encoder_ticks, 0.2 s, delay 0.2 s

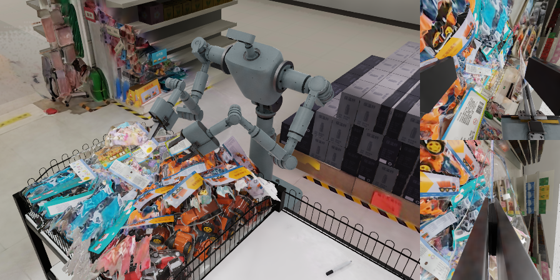R joints 166 -106 -97 -95 -7 83 -78, 670 -98 503, 85 18 -49, 51 -14 85, 0. L joints -160 -88 128 -104 -34 79 -95, 645 61 486, 48 -63 -61, 42 -44 79, 87. Camera 1531 1061 1458, -61 -56 -56, -67 74 0
3932,844,942,965,1966,2992,1166,0,228,1047,3503,863,1662,2951,965,87

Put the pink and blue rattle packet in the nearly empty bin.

3932,844,942,965,1966,2992,1166,0,223,1013,3538,913,1675,2793,800,87
